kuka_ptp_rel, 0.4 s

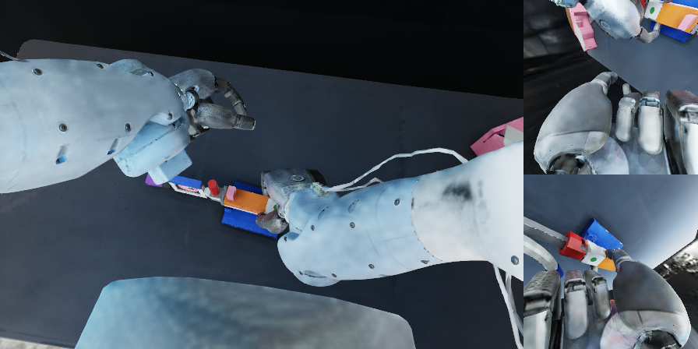R joints 122 -3 -64 108 -27 -38 -28, 392 -12 57, -8 23 -97, -97 23 13, 28, tips -53 -75 197, -50 -111 198, -27 -76 98, -7 -80 92, 11 -87 83. L joints 143 -10 -68 103 25 -13 -7, 483 22 218, -7 -67 -74, 73 47 -50, 22, tips -46 81 195, -45 111 195, -22 76 100, -3 78 94, 16 85 83. Camera 201 -15 773, 33 2 -94, 5 -100 0

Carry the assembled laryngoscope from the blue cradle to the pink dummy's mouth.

R: PTP_REL {A1 1.13, A2 -0.28, A3 0.31, A4 0.76, A5 0.24, A6 0.56, A7 -0.16}
R: GRIP(15.3)
L: GRIP(24.3)
